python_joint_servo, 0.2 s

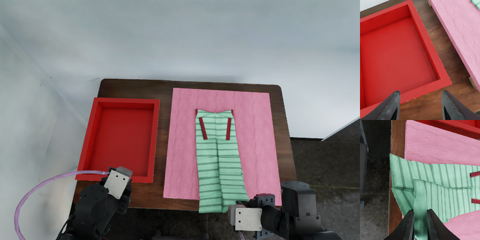R joints 9 53 68 -79 -29 -83, 168 -142 275, 32 53 -79, 92 3 39, 11. L joints -11 37 47 -51 0 10, 220 209 244, 75 -14 -65, -29 -95 -14, 39. Camera 101 24 951, 43 3 -90, 7 -100 0
right.servo_j([0.151, 0.933, 1.195, -1.370, -0.500, -1.450])
right.gripper.move(0.011)
left.servo_j([-0.189, 0.641, 0.823, -0.885, 0.001, 0.179])
left.gripper.move(0.039)

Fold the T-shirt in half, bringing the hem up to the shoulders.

right.servo_j([0.161, 0.913, 1.222, -1.331, -0.490, -1.431])
right.gripper.move(0.000)
left.gripper.move(0.040)
